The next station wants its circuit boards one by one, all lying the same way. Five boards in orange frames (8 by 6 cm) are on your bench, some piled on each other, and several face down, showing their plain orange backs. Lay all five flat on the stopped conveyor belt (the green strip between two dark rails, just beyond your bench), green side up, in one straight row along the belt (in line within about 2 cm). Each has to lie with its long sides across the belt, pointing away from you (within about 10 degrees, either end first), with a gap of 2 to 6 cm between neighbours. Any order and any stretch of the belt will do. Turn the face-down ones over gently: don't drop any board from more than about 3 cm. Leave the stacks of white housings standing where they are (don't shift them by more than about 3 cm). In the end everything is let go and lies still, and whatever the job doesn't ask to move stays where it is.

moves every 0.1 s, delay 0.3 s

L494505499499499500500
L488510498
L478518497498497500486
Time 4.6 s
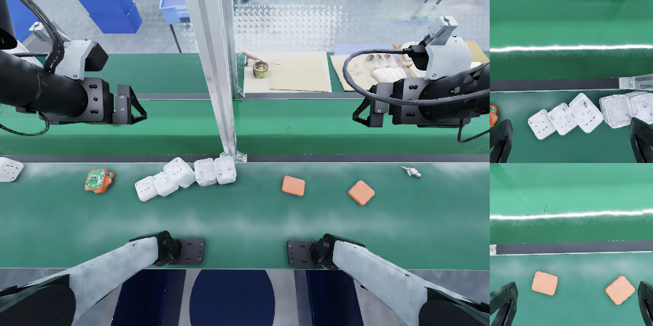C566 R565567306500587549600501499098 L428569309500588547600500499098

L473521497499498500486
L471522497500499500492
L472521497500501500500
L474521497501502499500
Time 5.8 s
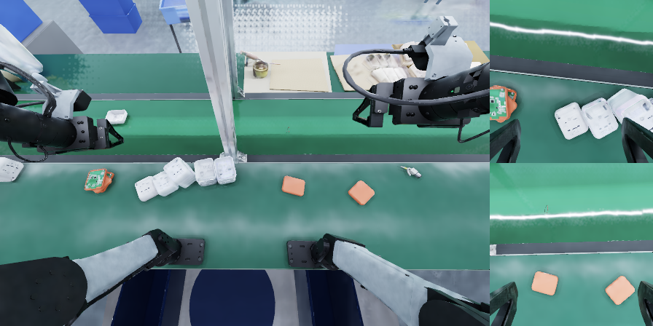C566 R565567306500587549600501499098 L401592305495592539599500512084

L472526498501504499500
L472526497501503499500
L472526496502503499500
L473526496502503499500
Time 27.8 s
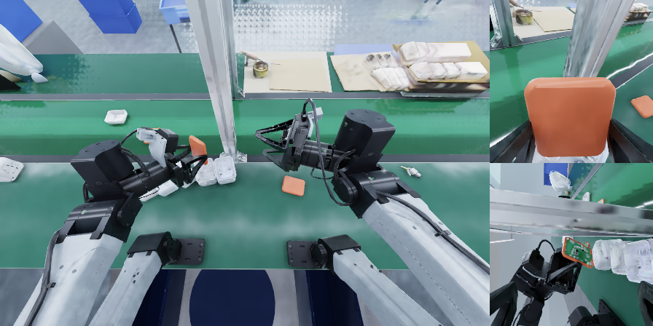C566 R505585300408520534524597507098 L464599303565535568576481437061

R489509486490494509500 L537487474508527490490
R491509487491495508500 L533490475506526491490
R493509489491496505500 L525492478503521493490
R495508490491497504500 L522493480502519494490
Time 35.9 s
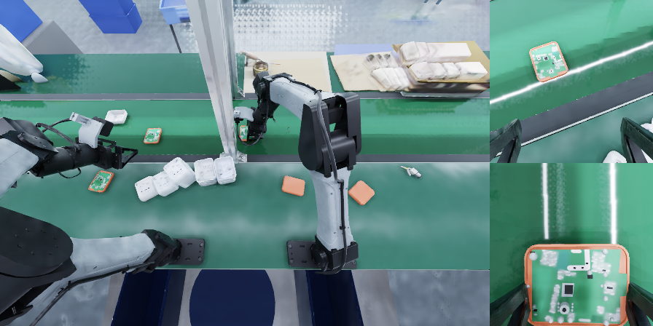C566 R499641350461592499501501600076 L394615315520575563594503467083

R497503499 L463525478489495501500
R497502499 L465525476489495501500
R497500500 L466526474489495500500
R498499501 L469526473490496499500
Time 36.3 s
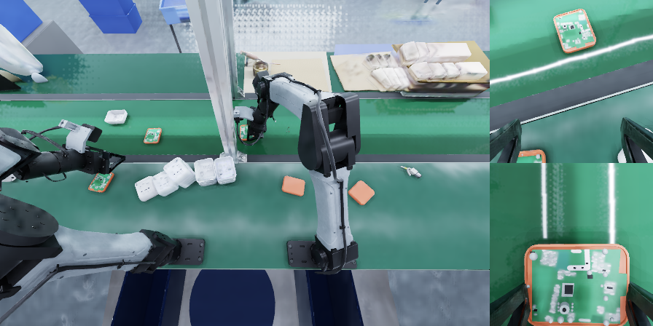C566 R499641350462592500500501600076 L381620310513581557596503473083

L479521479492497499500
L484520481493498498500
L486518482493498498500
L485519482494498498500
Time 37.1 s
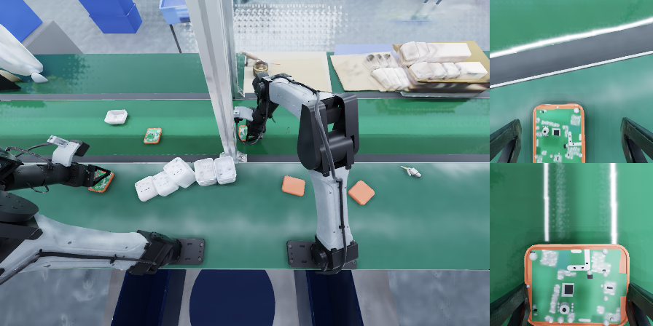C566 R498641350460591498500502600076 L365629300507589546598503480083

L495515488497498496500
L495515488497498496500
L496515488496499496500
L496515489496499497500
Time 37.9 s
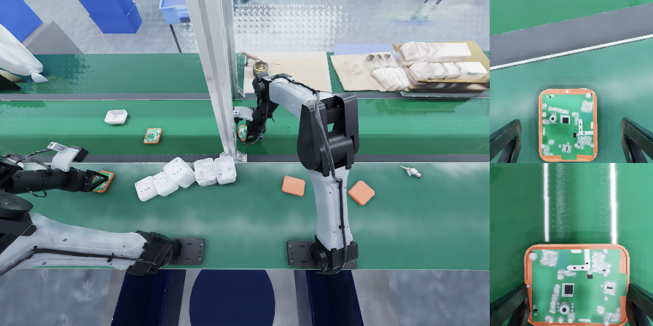C566 R498641350460591498500502600076 L361633296506591542598502481083

L501509493498499496500
L501509494498499497500
L501508494499499497500
L502505497
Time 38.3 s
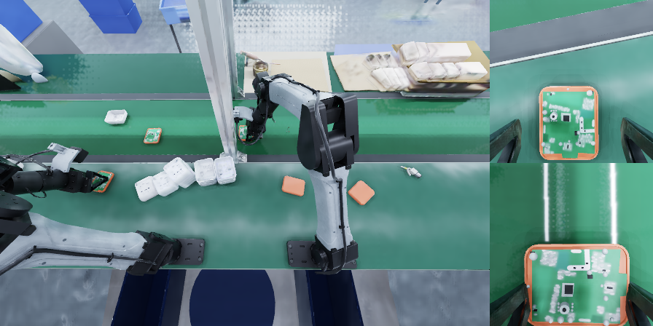C566 R498641350460591498500502600076 L361634296506591542598502481083

L502503498
L503502499
L502502500
L502502500
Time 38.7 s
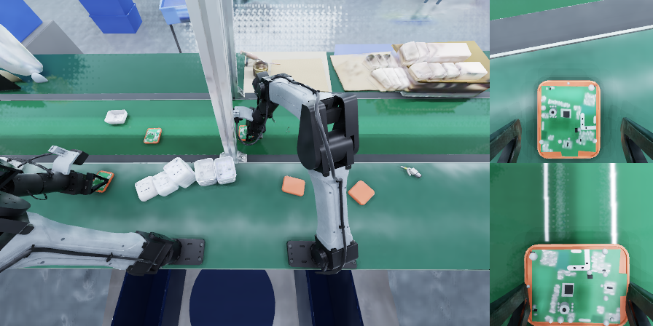C566 R498641350460591498500502600076 L361635294508591541598500482083

L502501500
L502501500
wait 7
R500500500501500500519 L500505500
R500500500501500500519 L499509500
R501500498500500499513 L499511499
R502500497 L497511500500501500500
R502500497 L496508500
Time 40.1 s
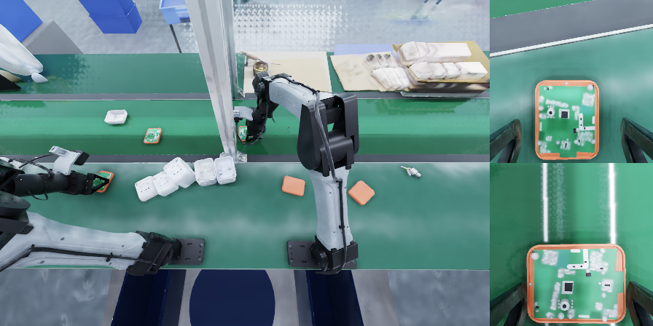C566 R498641351459591499500501600087 L361636294509591540598498482083

R501500497 L497508501
R501499497 L497508501
R501499497 L498508501
R501499498 L499506500
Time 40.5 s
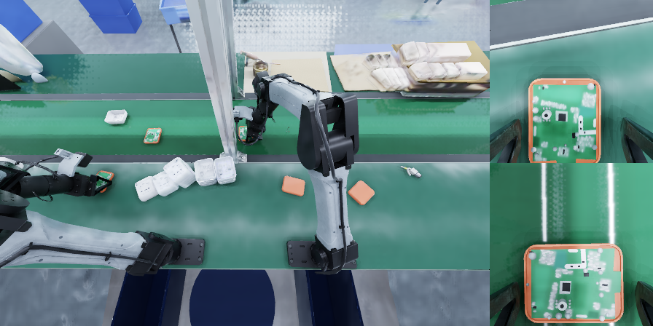C566 R498641351460591500500500600094 L361639294510591540598497482083

R500499498 L499504500
R500498498 L498502501
R500498499 L498501501
R499496500 L497501501
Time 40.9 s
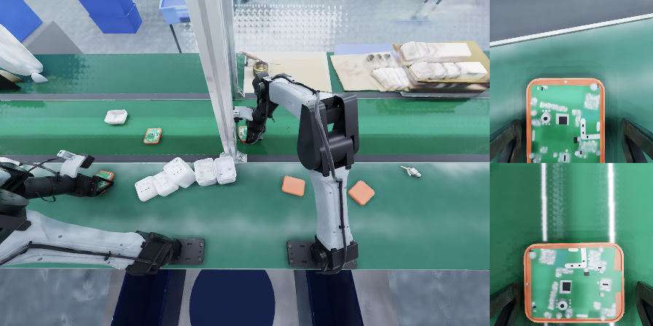C566 R498642351460592500500500600094 L361641294510591540598497482083

R499496501 L497501501
R499496501 L498501501
R499496501
R499496501
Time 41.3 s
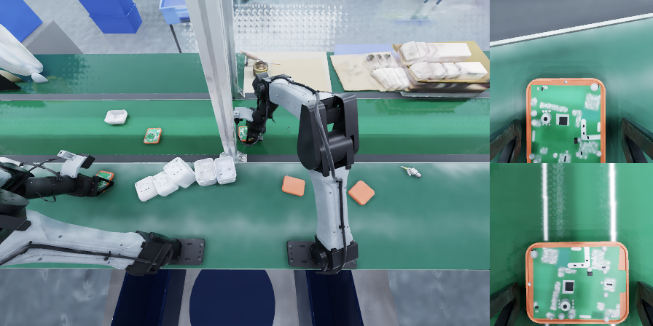C566 R498642350460592499500501600094 L361642294510591540598498482083

R499496501
R499497501
R499497501
R499497501
R499497501 L500500500500500500463
R500497501 L500500500500500500463
R500498501 L500500500500500500482
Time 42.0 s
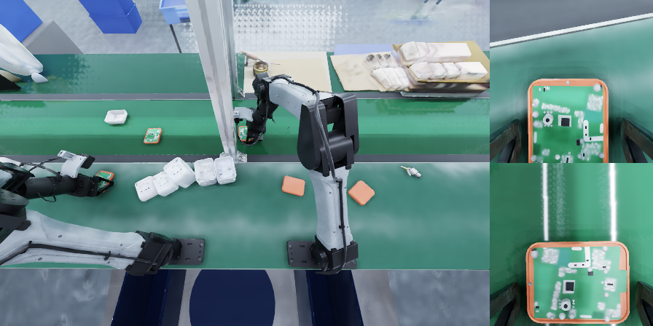C566 R498642350460592499501501600094 L361642294510591540598498481083

L500500500500500500487
L500499500500500500487
L500500499500500500487
R504492498499501500500 L502494501
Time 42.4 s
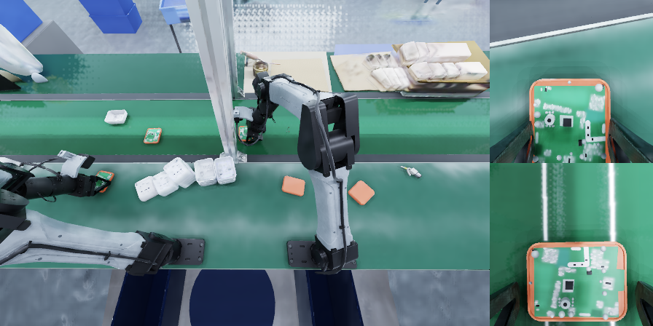C566 R498641350460592499501501600094 L361642294509591540598498481061

R509484495 L504490503
R519479492499503499500 L508485509499500499490
R527478489498504498500 L512480514
R538485485496505497500 L515477520498499501490
R544493485495506496500 L518475527
R545499484495506495500 L517475528498498503490
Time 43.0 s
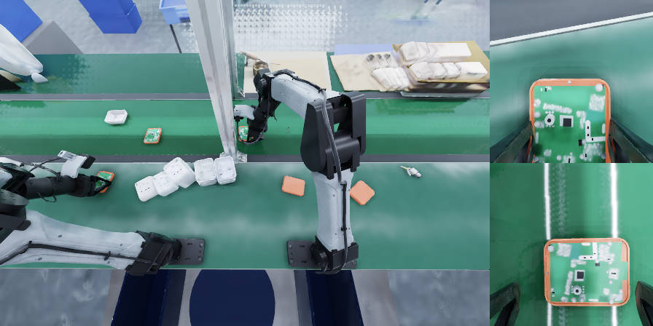C566 R500636347461592498501502600094 L362642294511591540598496482061

R544501483495506495500 L516476525498496503490
R543502482496505495500 L516479523497495503490
R544502481496506495500 L517480523497495504490
R544503480495506495500 L518480523498495504490
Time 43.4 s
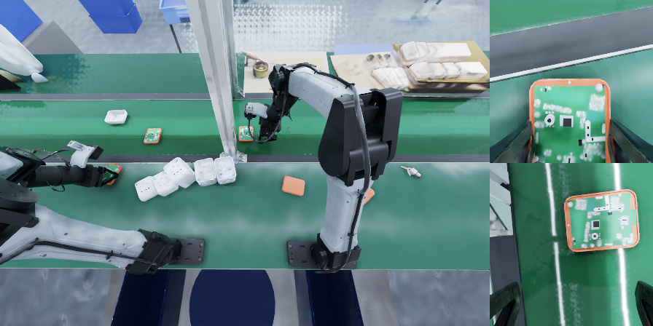C566 R512631342464593497509507599094 L368639302514591538598494480061

R544504480495506495500 L519481522498495504490
R543506480495506495500 L519483521498495504490
R543506479496506495500 L518485521498495505490
R542506478496506496500 L518486521499494505490
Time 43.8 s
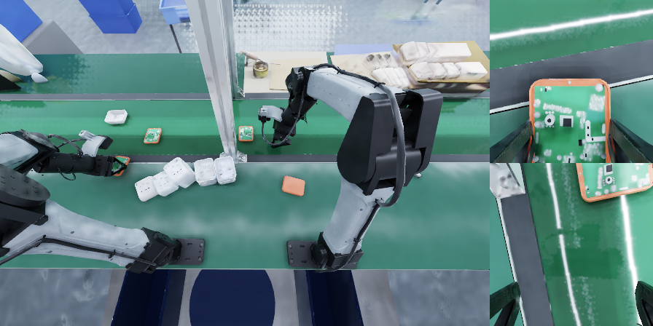C566 R525629336468594495517511598094 L375637309514593535598492481061

R542506477496507496500 L519486521499494505490
R542507477496507496500 L519486521500494505490
R542508476496507495500 L519486522500494505490
R541508476496507495500 L519486521500494505490
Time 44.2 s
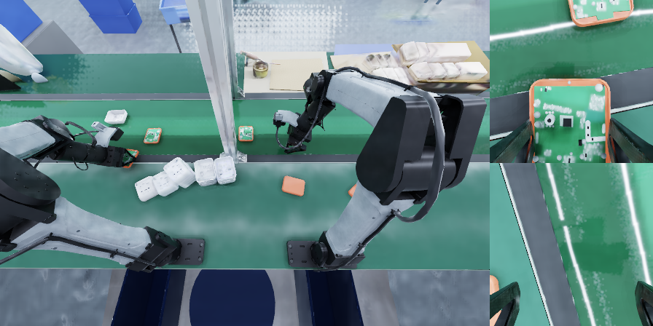C566 R538629329471596495526513596094 L383636316513593533598492483061

R540508476496507495500 L519486521501494505490
R540509476496508495500 L519486521502493505490
R540509475497508495500 L520486521502493505490
R540509474497508495500 L521487520501493505490
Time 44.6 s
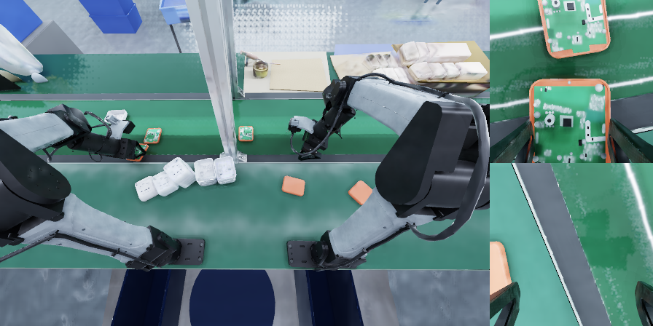C566 R551629322474597494536515592094 L390636323511594532599493485061

R540508474497508495500 L520487520502493505490
R540509474497508494500 L519488520503493505490
R539509474498509494500 L519489520503493505490
R538509473498509494500 L521491519502493504490
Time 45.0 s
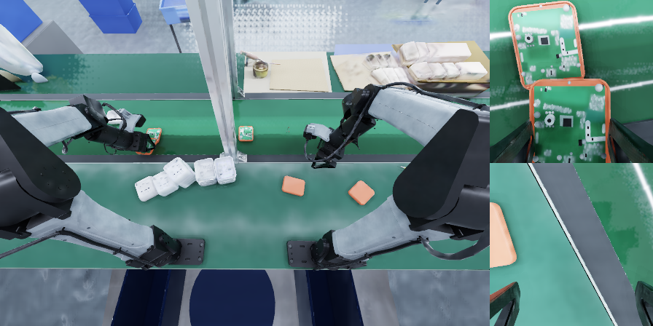C566 R563629314478597494547516587094 L398636330509594533599494487061

R538509472498509494500 L522493519502492504490
R538509471497509494500 L521495519503492504490
R537509470497509494500 L520498518502492503490
R537508470498510493500 L520503516501492503490
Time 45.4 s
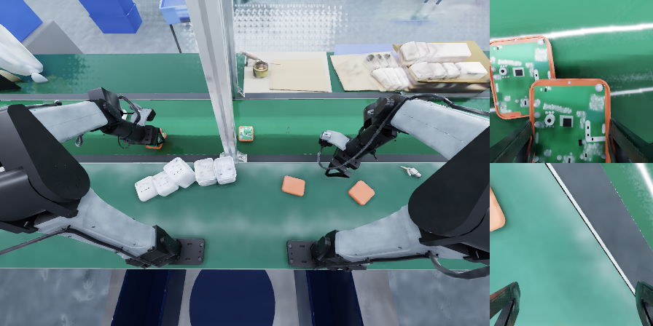C566 R574630306483599496558513581094 L406636337507593535599496490061

R535508471498509493500 L519507515501492502490
R525508478498506495500 L513507510500493503490
R521508480497505496500 L509508506499494502490
R519509481497505496500 L506509505500494503490
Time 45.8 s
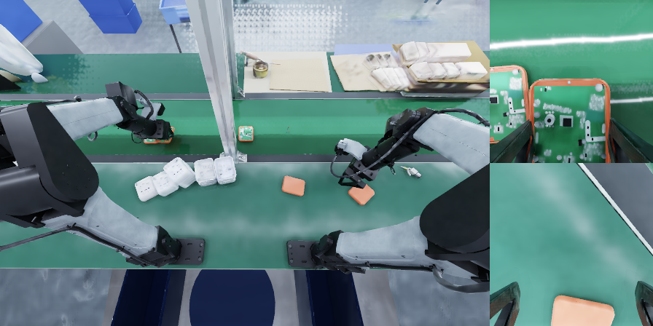C566 R586630298490599498569508572094 L414636343505592539600498494061

R520508481498505496500 L506509505500495503490
R517508483498504497500 L507509503499496503490
R511507487498502498500 L504506502499496503490
R509509489497501499500 L502505501499497503490
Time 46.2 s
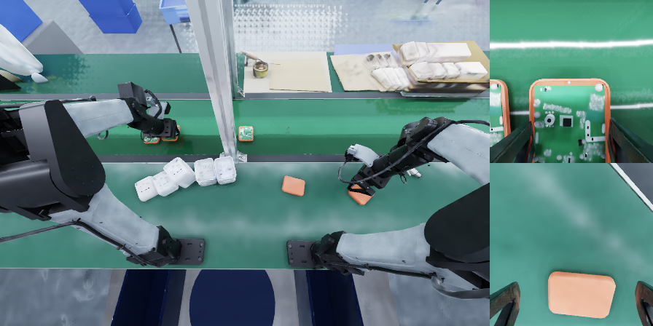C566 R593631292495600499574504567094 L418638346504591540600497497061

R509509489498501499500 L501505501500497503490
R510510489498502498500 L501505501500497503490
R509510488498502499500 L501506500499497503490
R508510489497502499500 L501506501499498503490
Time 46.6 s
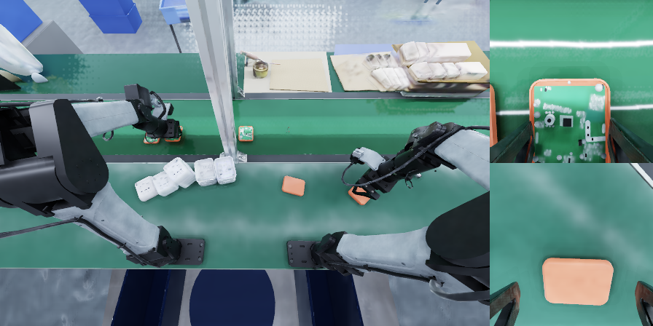C566 R596631290498600500577502564094 L419640347504591540600497498061

R509510488497502499500 L501506501499498503490
R506509490497501499500 L501504501499498503490
R504508491 L501502500499498503490
R502507493 L501501500500498504490
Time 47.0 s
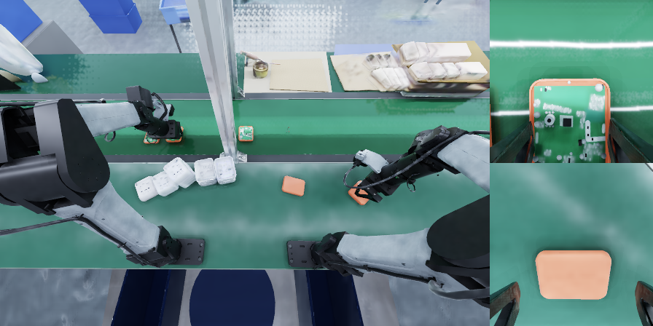C566 R599632288500600500579500562094 L419642347504591540600497499061

R502507494 L500500501500498504490
R502507494 L500500500500498503490
R502508494 L499499501500498503490
R501507495
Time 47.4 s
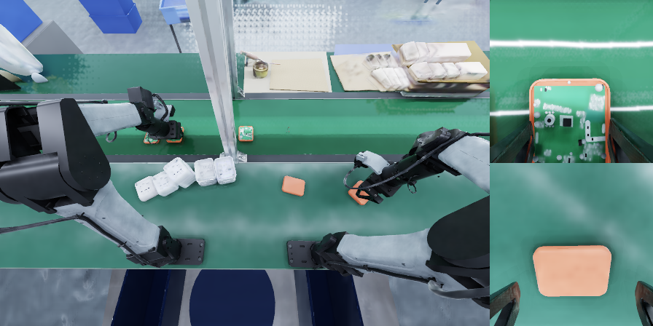C566 R599632287501600500579499561094 L420643347503592540600497499061

R501505497
R500504498
R500504499
R500504499
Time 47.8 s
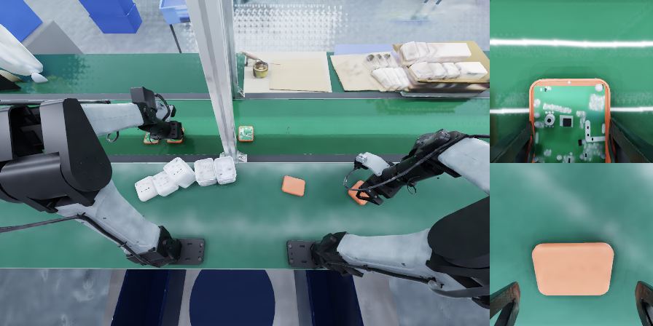C566 R600633286501600499579500561094 L420643347500592539600499501061

R500503499
hold
hold
hold
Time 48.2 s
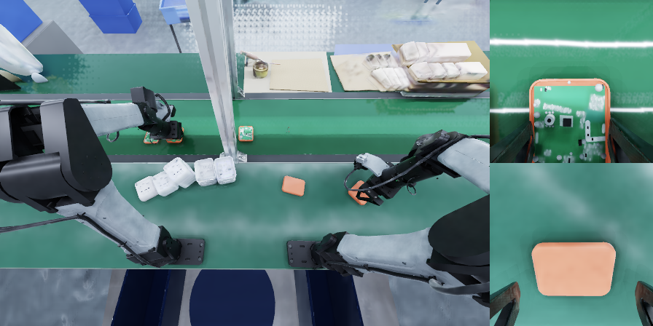C566 R600633286501600498579500561094 L419643347500592539600500501061

R500506500 L501499500500501499519
R499510500 L501499500500501499519
R498511499 L501499500500500500513
R498510499
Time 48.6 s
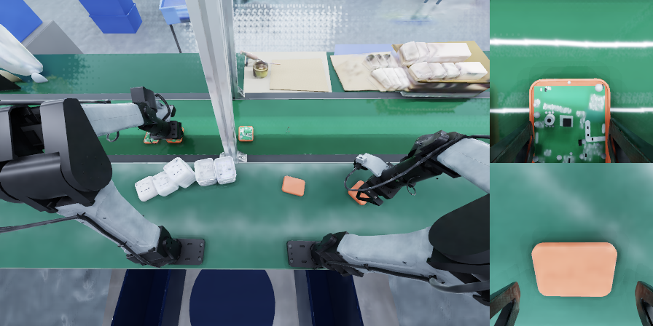C566 R600634286501600498579500561094 L419643347500592540600500501063

R499507500
R499507500
R499507500 L500498500
R499508500
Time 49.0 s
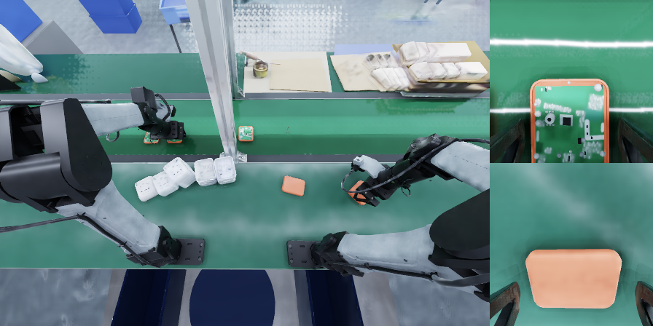C566 R600637286501600498579501561094 L420643347500592540600500501078

R499505499
R499503499
hold
hold
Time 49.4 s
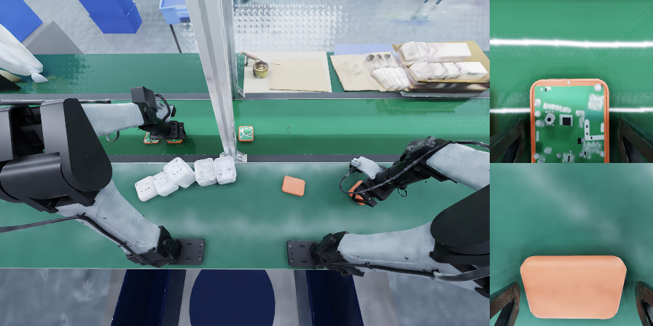C566 R600640286501600498579501561094 L420643347500592540600500501078

L500498500
L500498500
L500498501
L500498501
L500498501
L500498501
L500498501
L500498501
L500498501
R500500501501500500468 L500498501
R500500501501500500468 L500498501
R500499500500500500485 L499498501
R500499501500500500486 L500498501
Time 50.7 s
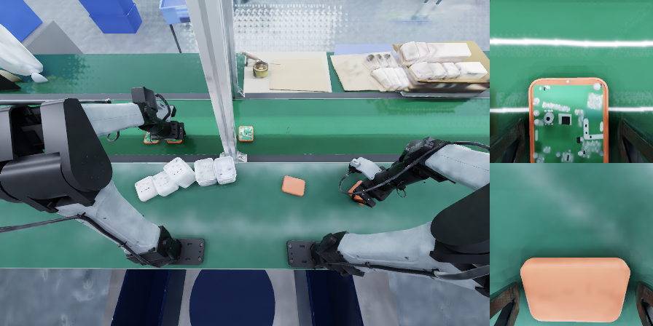C566 R600640286501600498579501561086 L420643347500592539600500501078

R500499501500500500486 L499498501
R500499501500500500486 L499498501
R494492502502500501490 L502489499502500497500
R489486503503500502490 L504479496503500495500
R479481507507499504490 L509469491505499490506
R472477511511500505490 L515465487507498485506
R473481511510500504490 L515475486505498485500
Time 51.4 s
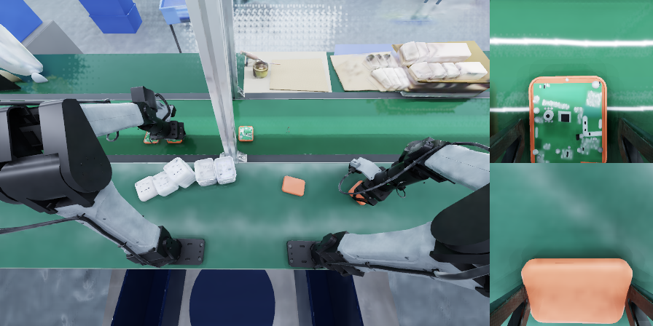C566 R599640285500600497579502561077 L420641346500592539600500501078

R467484511510500506490 L517481480504497482500
R462485510511500508490 L518484476503497479500
R468487508509500507490 L515490479502497482500
R466486509511500508490 L517485481503497481500
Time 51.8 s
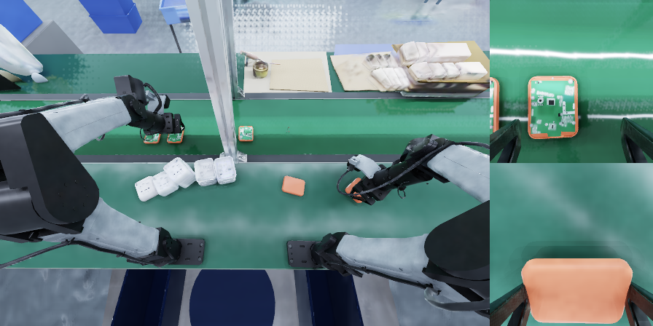C566 R593635287496600504578500562077 L424628345508587548600490501083

R461487509512500509490 L521485478504497479500
R453485510513500511490 L524482474504497476500
R451484511514500512490 L525479475505497475500
R450485510514500514490 L526479477505498474500
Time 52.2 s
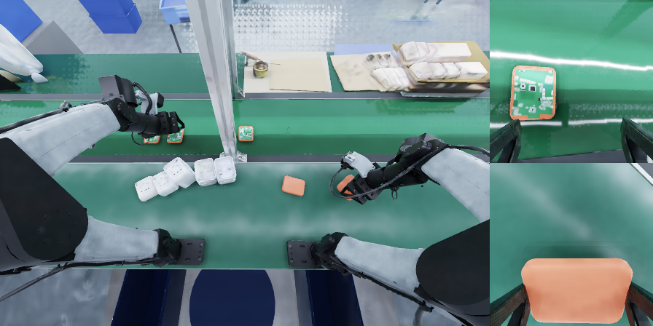C566 R584633288490599512578500563077 L429620339519582553597475504083

R450486509515499515490 L526481477505498474500
R450485509515499515490 L527482476504499474500
R449485508515499516490 L528483476504499474500
R449484507514498518490 L528483476503500473500
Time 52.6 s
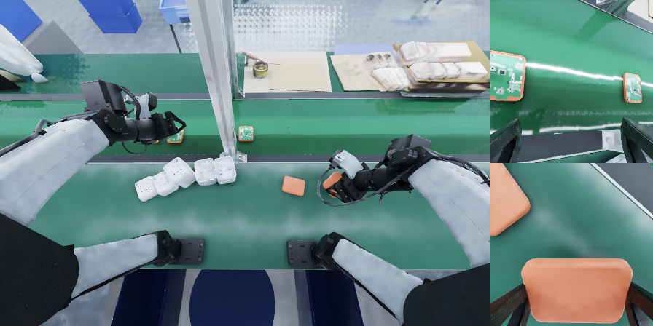C566 R570630290480595524576500565077 L436611332534572560589455504083

R449483505513497519490 L529485475501501473500
R449482504513496520490 L530487475500502473500
R449481503513496521490 L531487475499503473500
R449479502512495522490 L533489475498505473500
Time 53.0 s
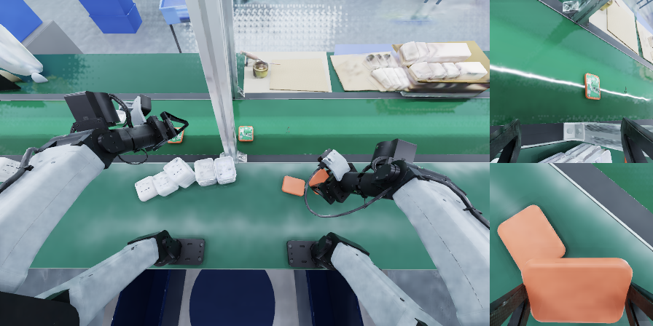C566 R557627292468587537574499567077 L444603325547558567577436501083

R449478499510493523490 L533490475496507473500
R450476497509492523490 L536492474495510474500
R451475495508491523490 L537493473494511475500
R452472494507490523490 L537494472492512476500
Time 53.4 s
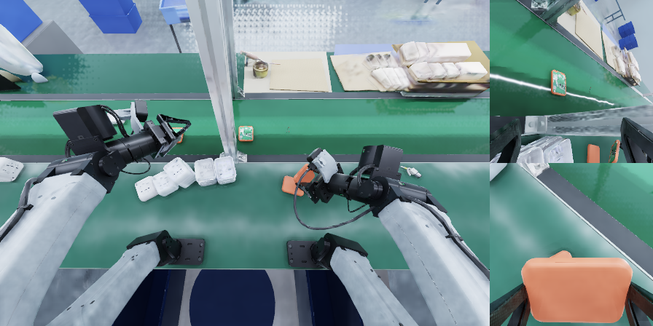C566 R543623294452574548570499572077 L452595318559542569561421496083

R454471492506489523490 L536495472490513477500
R456469489505488522490 L535496472489514479500
R458468487503487522490 L534497472488515480500
R461466486502487521490 L532498473488515482500
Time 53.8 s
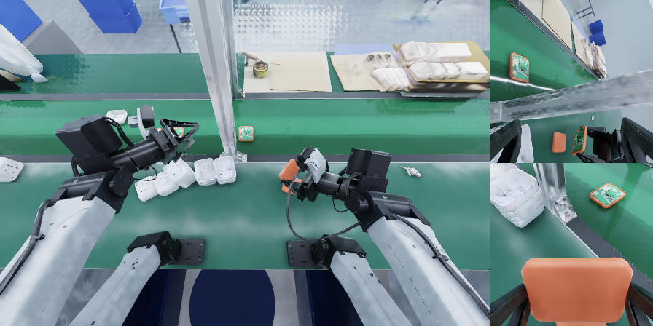C566 R529616295435556551562500578077 L463589311572526564542410490083

R463465484502486520490 L531499473487515484500
R472474485499489515490 L522503480487512488500
R474473484498489514490 L520503481487511490500
R474469485500488514490 L521503480489512491500
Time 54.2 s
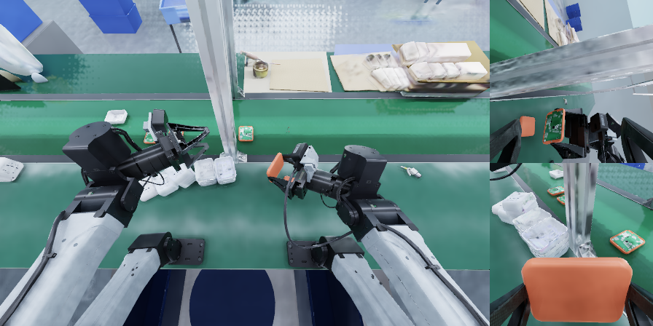C566 R517606294420537548551500586077 L474584303584514552524404488083

R477471486501489512490 L519503481490511492500
R479472485500489512490 L518504482490511493500
R480471486500490511490 L517505484490511494500
R481473486499490510490 L516505484490511495500
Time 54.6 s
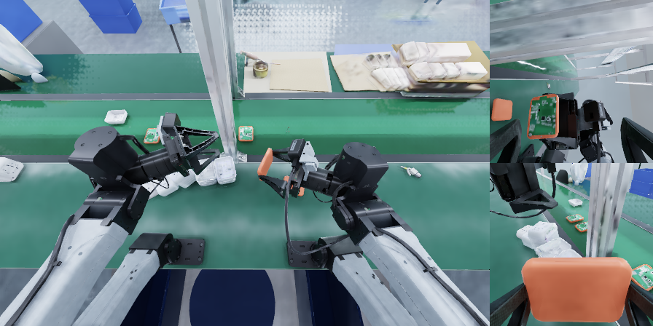C566 R509597292411523540541501591077 L481580297591508542512401491083

R485478488498492508490 L513507487491509496500
R488479490499493507490 L510507489492507497500
R490481492499494506490 L508508491493506498500
R491482493499495505490 L507508493494506498500
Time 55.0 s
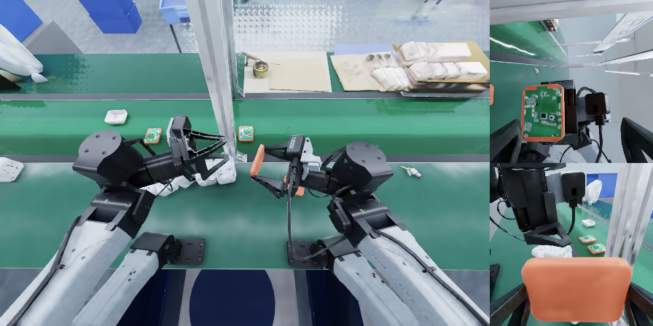C566 R503588290406511533533500594077 L486578292595503532505400495083

R492482493500495504490 L506509494495505499500
R493481494501496504490 L505511495494505499500
R493480494502496504490 L505511495495505499500
R493478495503496504490 L505511495495505499500
